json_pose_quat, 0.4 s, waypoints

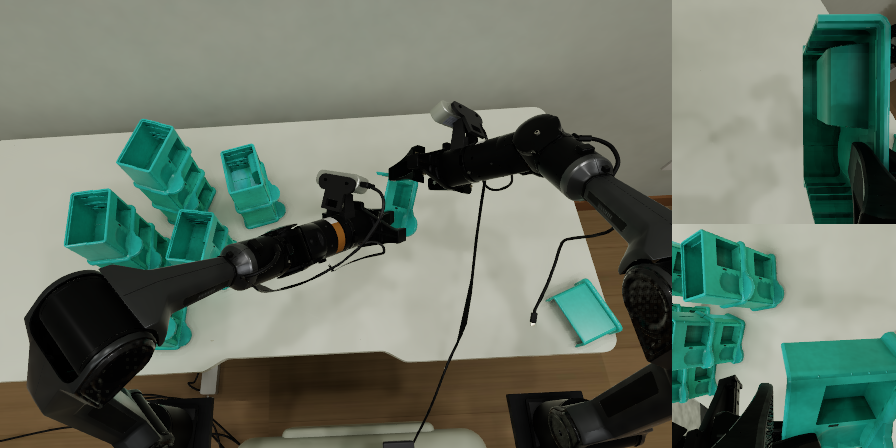R 383 -106 231, 21 67 -71, 17 -74 -65, 95. L 322 -54 201, 47 -70 -55, -45 -72 53, 2. Camera 25 8 852, 40 3 -91, -1 -100 -4
{"right": {"position": [0.383, -0.106, 0.231], "rotation": [0.357, -0.924, -0.043, -0.129], "gripper": 0.095}, "left": {"position": [0.322, -0.054, 0.201], "rotation": [0.352, 0.870, -0.130, 0.321], "gripper": 0.002}}

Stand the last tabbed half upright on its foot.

{"right": {"position": [0.315, -0.215, 0.200], "rotation": [0.208, -0.966, -0.104, -0.110], "gripper": 0.099}, "left": {"position": [0.289, -0.016, 0.131], "rotation": [0.120, 0.970, -0.042, 0.207], "gripper": 0.000}}
